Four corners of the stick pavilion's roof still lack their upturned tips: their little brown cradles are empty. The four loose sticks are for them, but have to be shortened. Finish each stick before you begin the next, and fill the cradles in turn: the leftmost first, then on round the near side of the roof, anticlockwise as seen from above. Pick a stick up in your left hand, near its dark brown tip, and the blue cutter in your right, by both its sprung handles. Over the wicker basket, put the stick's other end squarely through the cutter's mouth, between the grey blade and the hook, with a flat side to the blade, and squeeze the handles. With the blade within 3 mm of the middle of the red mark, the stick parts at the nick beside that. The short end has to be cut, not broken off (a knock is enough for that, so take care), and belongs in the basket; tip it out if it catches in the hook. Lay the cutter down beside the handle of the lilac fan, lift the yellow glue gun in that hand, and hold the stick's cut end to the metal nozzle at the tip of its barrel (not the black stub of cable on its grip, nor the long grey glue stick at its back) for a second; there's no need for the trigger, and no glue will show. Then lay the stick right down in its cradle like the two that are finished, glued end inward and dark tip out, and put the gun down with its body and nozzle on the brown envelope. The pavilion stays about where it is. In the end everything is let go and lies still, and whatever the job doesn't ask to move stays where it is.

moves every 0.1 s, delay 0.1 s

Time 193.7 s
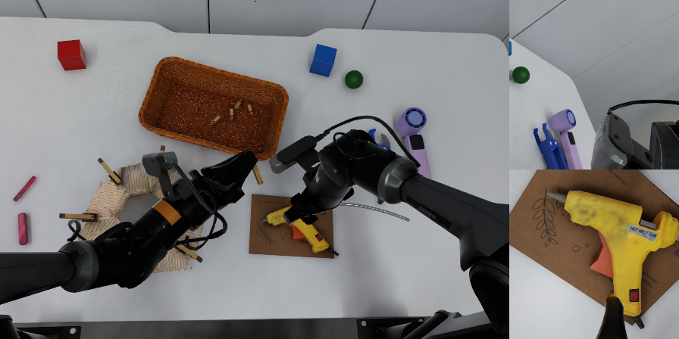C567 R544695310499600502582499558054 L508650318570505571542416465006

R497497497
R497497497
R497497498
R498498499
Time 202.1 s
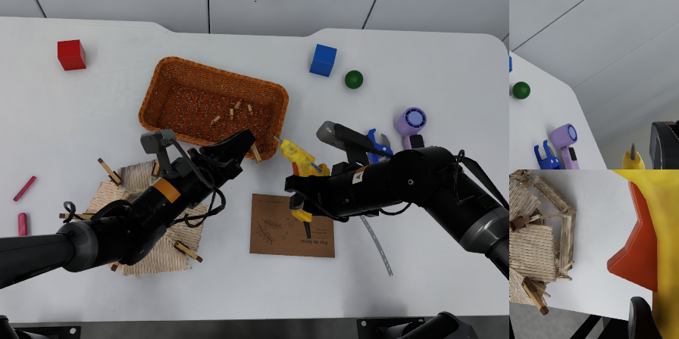C567 R529669301457589513589544491029 L506647330569504572542416465006

L505498522
L508500521
L508500521
L506499519
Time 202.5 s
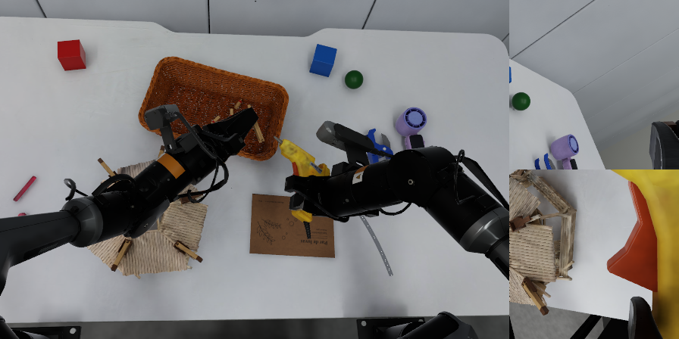C567 R529669301457589513589544491029 L508646336570505571542416465006

L504500514
L506501509
L507503506
L508504505
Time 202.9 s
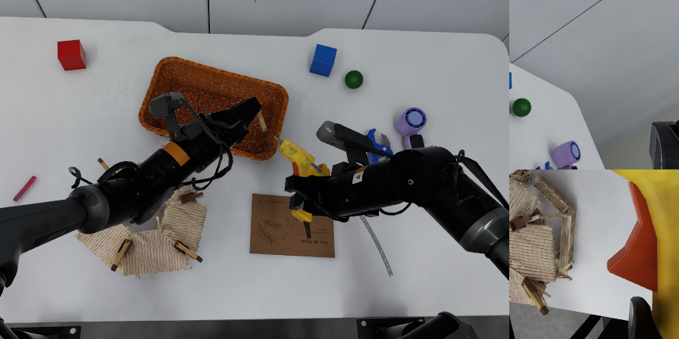C567 R529669301457589513589544491029 L509646339570505571542416465006

L510504504
L509502503
L507502502
L505502501
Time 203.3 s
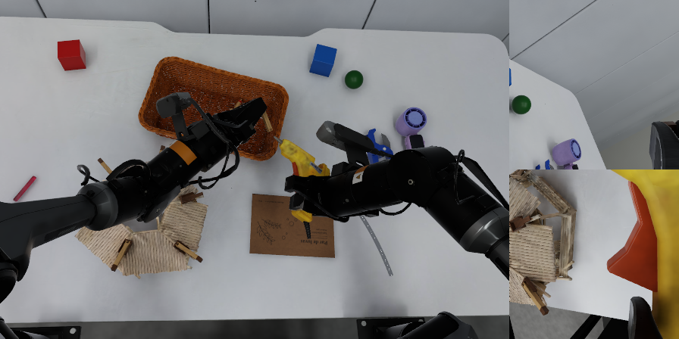C567 R529669301457589513589544491029 L511647340570506571542416465006

L504501501
L503500501
L502498502
L502498502
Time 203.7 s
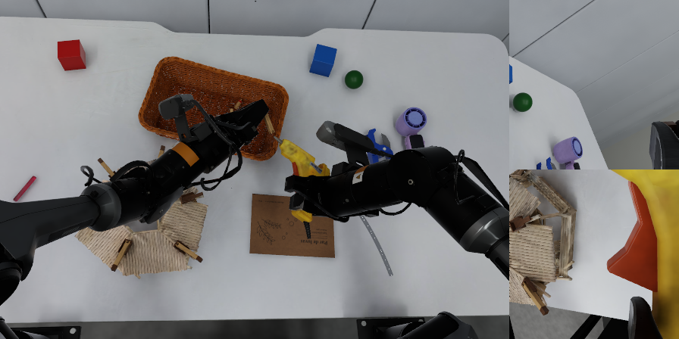C567 R529669301457589513589544491029 L512648340570506571542416466006

L502498502
L502498502
L502498501
hold
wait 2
